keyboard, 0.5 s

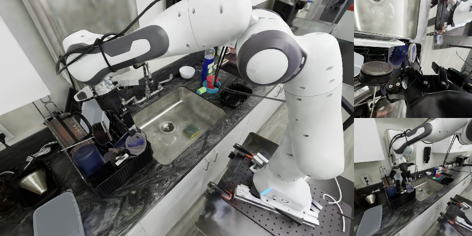R -186 526 421, 30 91 -28, 72 -41 -56, 66. Camera 782, 0 73 68, 100 0 0

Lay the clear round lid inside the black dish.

> a6 f11 s3 q1
